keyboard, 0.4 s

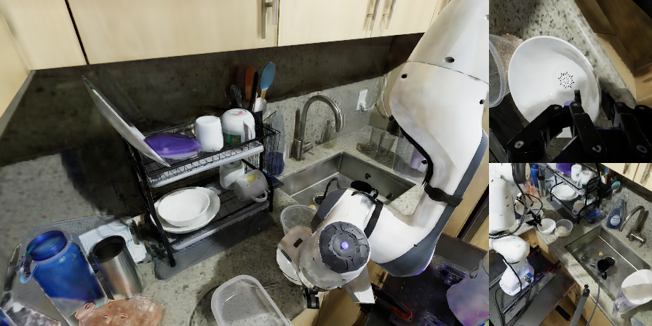R 145 591 374, 3 91 42, -6 43 -90, 33. Camera 803, -1 52 85, 100 2 0

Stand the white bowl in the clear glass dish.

> r2 s1 x33
